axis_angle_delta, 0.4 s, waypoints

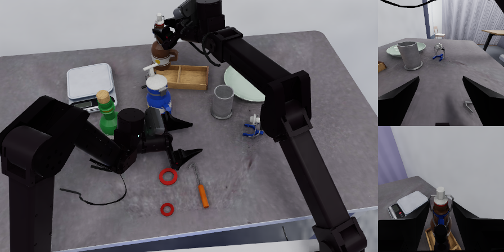R 640 23 208, 61 76 -22, 78 -62 0, 48. L 340 -40 57, 18 -96 -24, -98 -19 0, 87. Camera -117 14 717, 60 -6 -80, -10 -100 0

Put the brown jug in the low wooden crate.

right position: -0.1 0.1 -0.7; rotation: 0.42 -0.58 -0.70 0.3; gripper: 0.6
left position: 0.0 0.0 0.0; gripper: 8.8
